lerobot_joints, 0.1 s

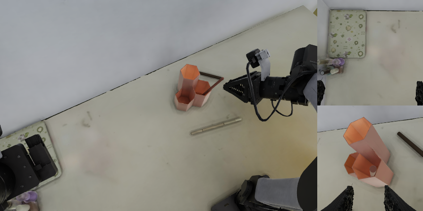R joints -47 85 55 -49 -56 -43, 291 -332 141, 68 49 -54, 24 -85 -46, 34. L joints -15 77 100 -84 -8 -14, 278 184 306, 49 2 -87, 1 -100 -1, 94. Camera 104 -2 700, 37 -19 -91, -46 -89 0
{"right_j1.pos": -46.8, "right_j2.pos": 84.9, "right_j3.pos": 55.2, "right_j4.pos": -48.8, "right_j5.pos": -56.2, "right_j6.pos": -43.2, "right_grip.pos": 37, "left_j1.pos": -15.5, "left_j2.pos": 77.1, "left_j3.pos": 99.6, "left_j4.pos": -83.9, "left_j5.pos": -8.3, "left_j6.pos": -13.8, "left_grip.pos": 100}

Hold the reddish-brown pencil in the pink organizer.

{"right_j1.pos": -41.9, "right_j2.pos": 84.7, "right_j3.pos": 51.1, "right_j4.pos": -36.0, "right_j5.pos": -54.0, "right_j6.pos": -33.8, "right_grip.pos": 37, "left_j1.pos": -15.5, "left_j2.pos": 77.1, "left_j3.pos": 99.6, "left_j4.pos": -83.9, "left_j5.pos": -8.3, "left_j6.pos": -13.8, "left_grip.pos": 100}
